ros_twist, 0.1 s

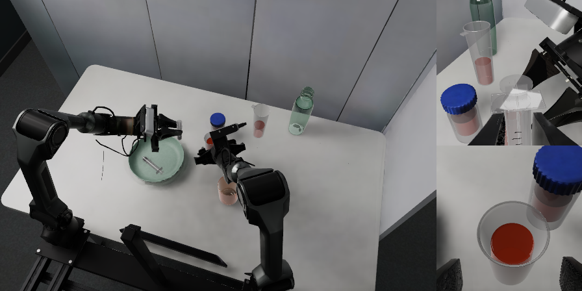R 383 -39 93, 63 45 -64, 58 -81 0, 68. L 360 73 184, 39 -88 -28, -91 -41 1, 16. Camera -209 -231 1119, 50 15 -85, 29 -96 0

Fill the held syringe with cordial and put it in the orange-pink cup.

right_twist: {linear: {x: 0.006, y: -0.029, z: 0.098}, angular: {x: 0.35, y: -0.35, z: 0.46}}
right_gripper: {position: 0.054}
left_twist: {linear: {x: 0.070, y: -0.114, z: -0.002}, angular: {x: 0.00, y: 0.00, z: 0.00}}
left_gripper: {position: 0.000}
